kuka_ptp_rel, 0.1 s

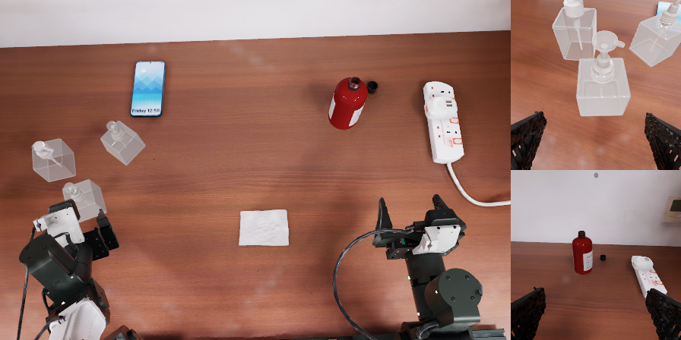R joints 0 1 1 -5 -1 -1, 242 -244 186, 100 3 -8, 3 -100 2, 88. L joints 34 66 7 25 14 11, 261 379 72, 80 26 -54, 29 -96 -2, 88. Camera 12 24 899, 39 0 -92, -3 -100 -1

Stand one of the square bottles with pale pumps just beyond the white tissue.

L: PTP_REL {A1 -0.55, A2 4.74, A3 0.08, A4 4.02, A5 -0.78, A6 -0.82}
